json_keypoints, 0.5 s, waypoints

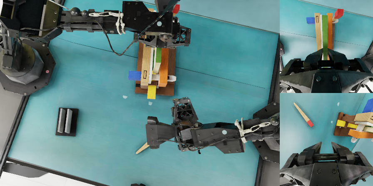R -56 -103 115, 29 21 -93, 86 36 35, 39. L 139 13 222, 25 6 -97, 19 -98 -2, 15. Camera -206 -21 979, 23 6 -97, 26 -97 0
{"right": {"points": [-90.9, -127.8, 227.3, -80.9, -113.4, 105.0, -30.3, -92.2, 125.7]}, "left": {"points": [109.0, 5.4, 337.9, 142.4, -4.3, 221.7, 135.8, 30.1, 222.2]}}

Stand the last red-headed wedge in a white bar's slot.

{"right": {"points": [-116.2, -70.3, 197.6, -130.5, -87.2, 76.0, -90.1, -43.7, 79.7]}, "left": {"points": [108.9, 5.3, 337.8, 141.0, 2.9, 221.7, 137.3, 22.5, 222.0]}}
